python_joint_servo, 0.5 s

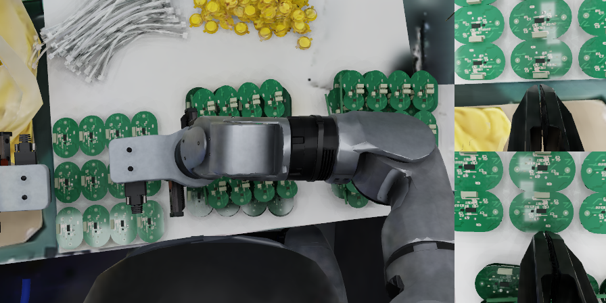R joints -64 -16 67 -9 43 72 13, 185 72 21, -2 43 -90, 100 3 -1, 0. L joints -41 96 -80 -5 -23 -17 -32, 179 220 23, 12 -44 -89, -99 1 -14, 0. Camera 100 -2 726, 15 -1 -99, -6 -100 0
right.servo_j([-1.109, -0.286, 1.167, -0.160, 0.756, 1.249, 0.226])
right.gripper.move(0.000)
left.servo_j([-0.722, 1.675, -1.396, -0.089, -0.398, -0.292, -0.560])
left.gripper.move(0.000)

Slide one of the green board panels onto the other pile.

right.servo_j([-1.114, -0.277, 0.986, -0.308, 0.884, 1.498, 0.134])
left.servo_j([-0.769, 1.819, -1.366, -0.170, -0.463, -0.296, -0.666])
